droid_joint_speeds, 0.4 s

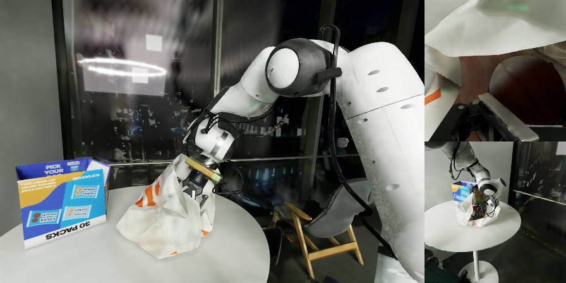R joints 10 25 -17 -111 54 116 9, 598 89 89, -1 64 -77, 75 51 42, 68. Camera 1 459 452, 75 -65 -15, -65 -76 5

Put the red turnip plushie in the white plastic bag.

[-0.01, 0.03, 0.02, 0.00, 0.11, 0.05, 0.07, 0.68]
